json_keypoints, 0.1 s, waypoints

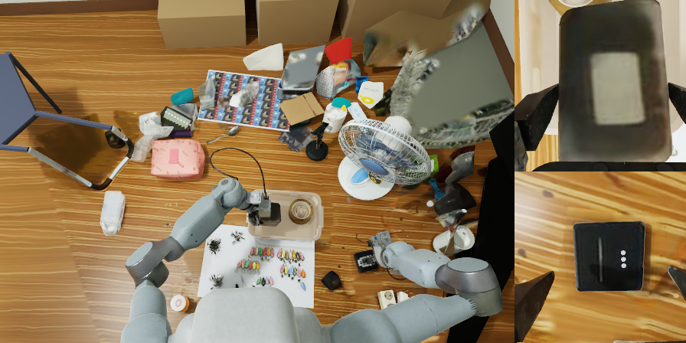R 294 -499 67, 14 3 -99, 19 -98 0, 101. L 494 -72 152, 3 -41 -91, -99 14 -10, 90. Camera 41 -17 1574, 41 -2 -91, -6 -100 0
{"right": {"points": [276.8, -502.0, 186.2, 282.3, -439.6, 67.4, 305.4, -558.0, 67.4]}, "left": {"points": [489.8, -22.5, 261.0, 439.4, -64.0, 146.3, 547.8, -79.3, 156.9]}}

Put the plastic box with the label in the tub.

{"right": {"points": [276.0, -500.7, 166.1, 281.5, -438.0, 47.3, 304.6, -557.1, 47.4]}, "left": {"points": [529.2, -51.3, 252.7, 498.7, -95.5, 139.9, 567.4, -105.2, 146.7]}}
